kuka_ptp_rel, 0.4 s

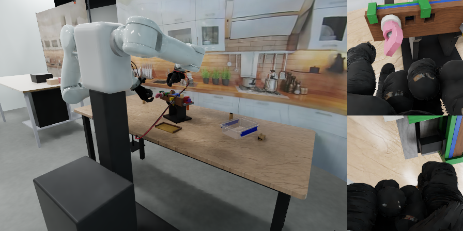R joints -18 -77 11 -56 -13 -23 36, 532 84 219, -48 32 -82, -76 -61 21, 0, tips 7 -142 186, -3 -153 183, 6 -121 124, 17 -127 123, 27 -118 106. L joints 100 -69 -71 -126 -105 -4 74, 417 132 165, 99 2 -16, -15 -37 -92, 27, tips -5 118 196, -11 158 200, 3 115 136, 20 117 137, 34 114 113. Camera -528 -766 485, 75 57 -34, 60 -80 0

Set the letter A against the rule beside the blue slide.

L: PTP_REL {A1 -2.75, A2 8.56, A3 -3.52, A4 2.28, A5 -4.16, A6 10.50, A7 0.84}
L: GRIP(29.1)
